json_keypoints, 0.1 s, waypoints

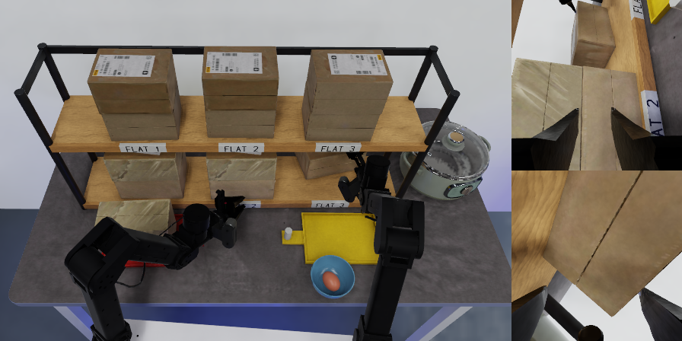R 568 -363 103, 92 -7 -38, 36 52 78, 89. L 371 13 133, 74 -64 -21, -29 -1 -96, 30. Camera -246 -16 1084, 61 -1 -79, 2 -100 2
{"right": {"points": [457.3, -355.3, 148.6, 548.6, -391.4, 60.8, 587.4, -335.0, 145.1]}, "left": {"points": [282.3, 89.6, 158.8, 363.5, 12.3, 109.3, 377.9, 13.0, 157.2]}}

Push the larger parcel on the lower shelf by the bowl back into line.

{"right": {"points": [472.9, -358.2, 151.1, 568.1, -401.9, 71.4, 602.7, -336.6, 149.9]}, "left": {"points": [281.7, 88.8, 159.2, 363.2, 12.1, 109.2, 377.8, 12.7, 157.1]}}
